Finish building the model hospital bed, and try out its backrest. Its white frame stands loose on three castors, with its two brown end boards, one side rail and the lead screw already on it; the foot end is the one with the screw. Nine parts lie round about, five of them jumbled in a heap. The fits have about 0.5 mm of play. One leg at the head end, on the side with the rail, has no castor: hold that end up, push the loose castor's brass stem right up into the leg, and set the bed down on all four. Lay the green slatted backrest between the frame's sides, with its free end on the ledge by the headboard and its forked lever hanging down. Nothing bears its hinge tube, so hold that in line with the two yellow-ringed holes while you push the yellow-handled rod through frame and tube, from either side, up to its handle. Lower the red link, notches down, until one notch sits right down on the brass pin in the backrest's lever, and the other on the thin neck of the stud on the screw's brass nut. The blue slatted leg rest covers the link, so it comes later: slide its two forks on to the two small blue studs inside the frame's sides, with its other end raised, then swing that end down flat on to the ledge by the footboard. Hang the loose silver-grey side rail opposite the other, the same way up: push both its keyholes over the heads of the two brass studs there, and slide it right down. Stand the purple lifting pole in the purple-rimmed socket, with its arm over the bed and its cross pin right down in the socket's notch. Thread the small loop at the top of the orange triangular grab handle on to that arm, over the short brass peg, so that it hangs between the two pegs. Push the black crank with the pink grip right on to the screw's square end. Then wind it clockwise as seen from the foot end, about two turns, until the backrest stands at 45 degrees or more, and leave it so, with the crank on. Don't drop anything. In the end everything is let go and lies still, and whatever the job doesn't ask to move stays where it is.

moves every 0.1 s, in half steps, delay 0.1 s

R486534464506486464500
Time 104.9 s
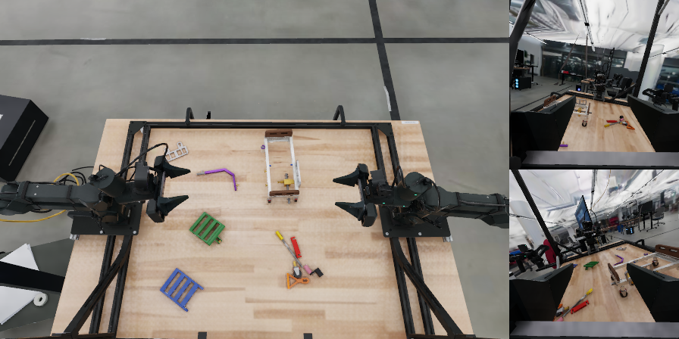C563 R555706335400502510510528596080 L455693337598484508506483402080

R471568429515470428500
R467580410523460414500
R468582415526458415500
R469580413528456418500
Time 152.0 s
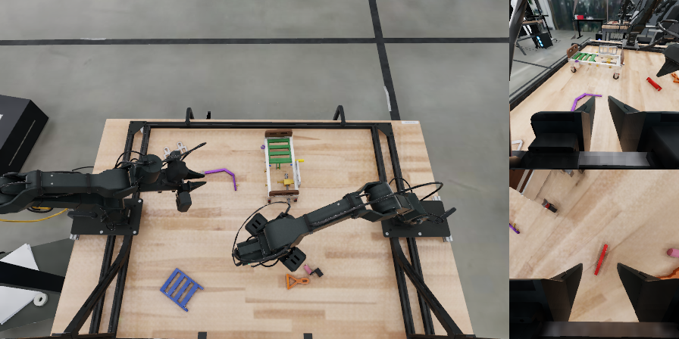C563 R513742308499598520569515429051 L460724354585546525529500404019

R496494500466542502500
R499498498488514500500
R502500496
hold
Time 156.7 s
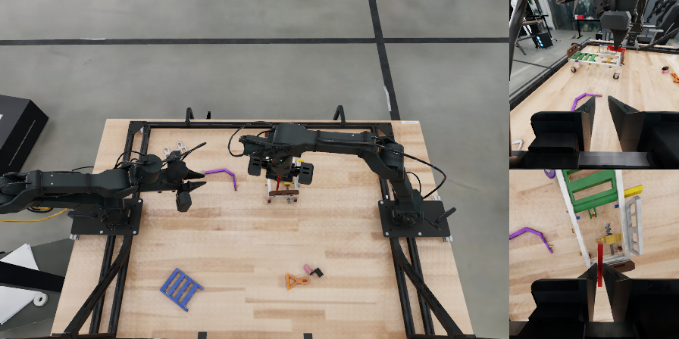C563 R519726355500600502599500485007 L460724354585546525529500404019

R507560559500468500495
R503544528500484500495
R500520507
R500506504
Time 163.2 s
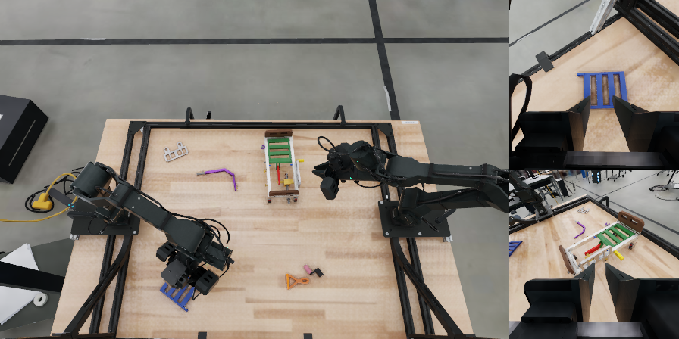C563 R547722359424555533546510589014 L447743279473587458419503558033

R512508497516494507500
R498492501
hold
hold
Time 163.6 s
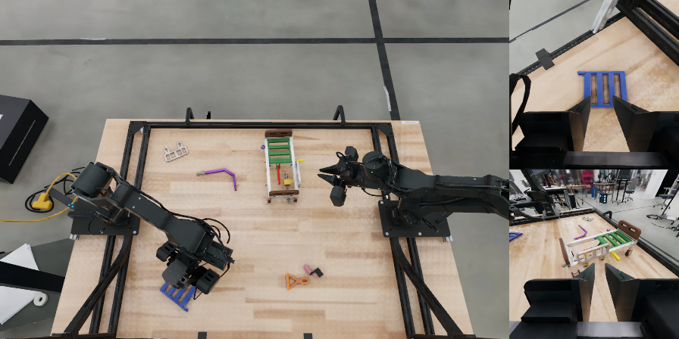C563 R550723358418546535540500592014 L447743280474587458418503557033

hold
L496512493500500500494
L491522485500500500494
L487530482500498500488
L486530480500498500492
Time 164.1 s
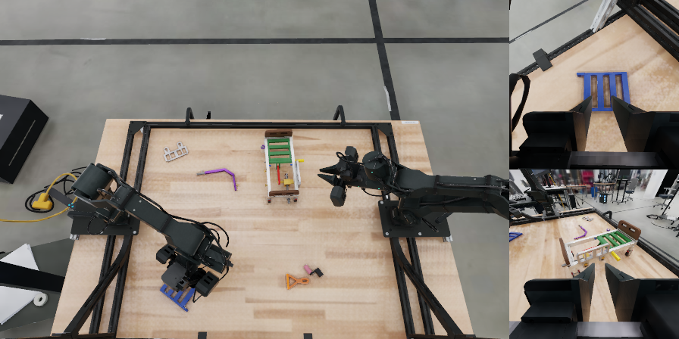C563 R550723358418546535540500592014 L446745278474587458418503558027

L489526486500500500493
L492522491
L497518495
L497518495
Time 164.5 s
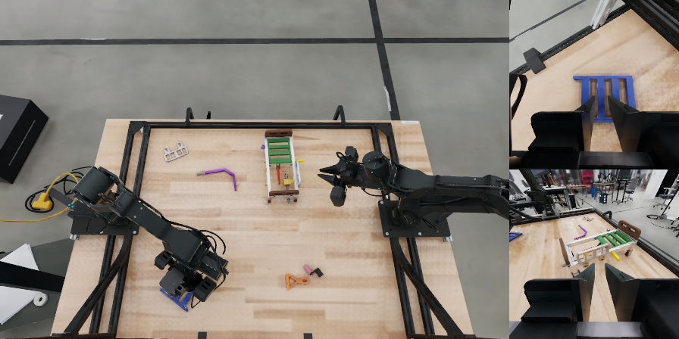C563 R550723358418546535540500592014 L444750275474587458418503557019

L498518497
L496518498
L497510499
hold
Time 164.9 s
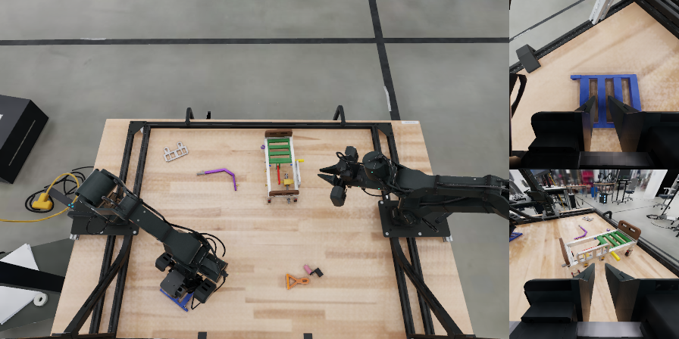C563 R550723358418546535540500592014 L444753275474587458418504558019

L498502501501500502481
L498502501501500502481
L502500499500500500489
L500500500500500500489
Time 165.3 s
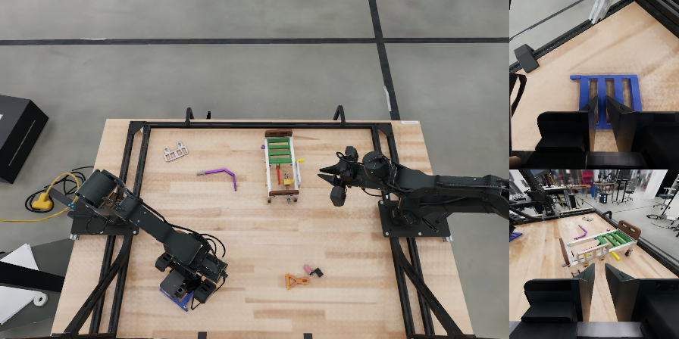C563 R550723358418546535540500592014 L444754275474587458418503558012

L500500500500500500489
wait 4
L502480503500498500490
L504460507
L525436530501480502490
L544424551502464503490
L562424568500448504490
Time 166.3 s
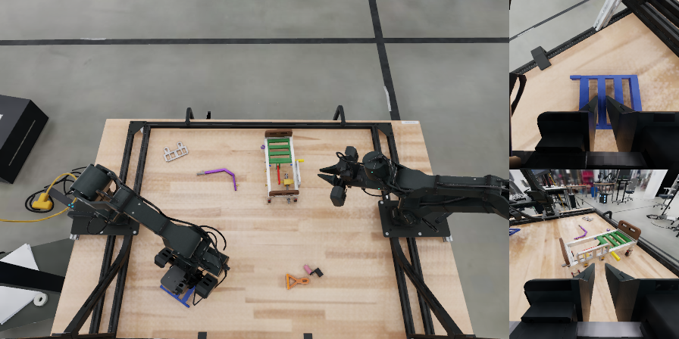C563 R550723358418546535540500592014 L447745278477587456414502551012

L567430574499444505490
L572436578498440508490
L574440581498438508490
L575446583495438508490
